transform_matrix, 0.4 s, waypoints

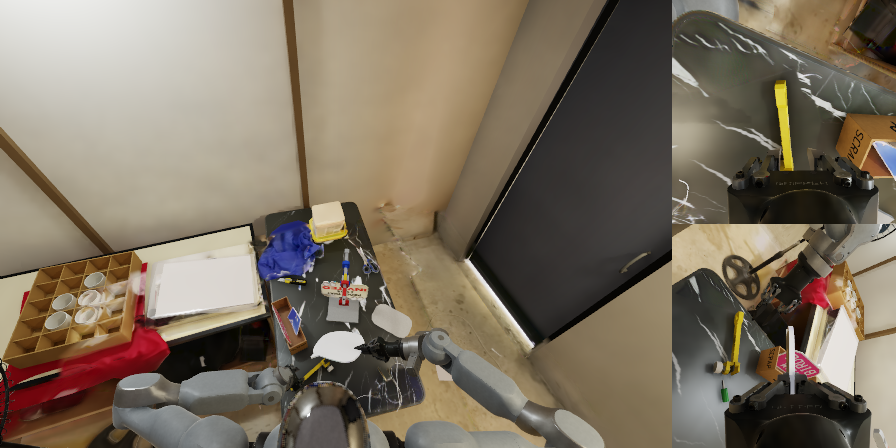R 333 -100 287, 18 83 -53, 45 41 79, 6. L 296 115 109, 34 -22 -91, 80 58 16, 33. Camera -47 -12 1398, 66 -1 -75, -1 -100 1
right matrix: -0.872 0.453 0.183 0.333 0.386 0.409 0.827 -0.100 0.300 0.792 -0.532 0.287; gripper: 0.006
left matrix: -0.490 0.802 0.341 0.296 0.787 0.576 -0.223 0.115 -0.375 0.159 -0.913 0.109; gripper: 0.033

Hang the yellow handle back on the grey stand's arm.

right matrix: -0.912 0.362 0.192 0.325 0.341 0.411 0.845 -0.101 0.227 0.837 -0.498 0.293; gripper: 0.000
left matrix: -0.572 0.738 0.357 0.281 0.769 0.635 -0.080 0.116 -0.286 0.229 -0.931 0.074; gripper: 0.034
